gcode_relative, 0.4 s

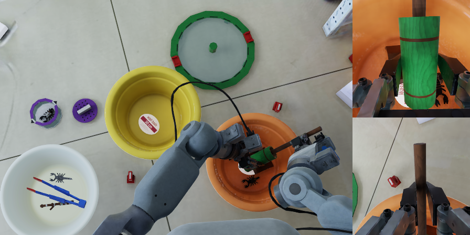R 335 -339 176, 53 -33 -78, -78 -54 -31, 13. L 292 -220 78, -10 -68 -73, -95 -15 27, 42. Camera 112 53 1433, 23 -1 -97, -6 -100 0

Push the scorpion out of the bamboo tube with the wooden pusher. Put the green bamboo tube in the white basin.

T1 G91 G1 X-2.7 Y7.1 Z-5.3 A0.0 B0.0 C0.0 S0.0
T2 G91 G1 X0.0 Y0.0 Z0.0 A0.0 B0.0 C0.0 S24.7
